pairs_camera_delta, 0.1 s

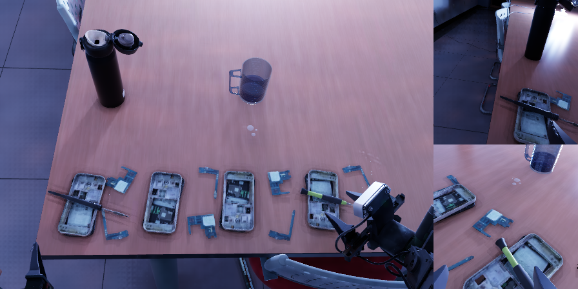R 251 123 836, -62 -42 66, 74 -58 33, 62. L -358 186 717, -8 -78 62, 100 -8 3, 88. Camera 868, 6 -51 -86

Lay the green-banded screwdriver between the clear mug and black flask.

R: position x=+3 y=-1 z=+16 rotation rx=-2.8 ry=-2.5 rz=-11.0 grip=-11
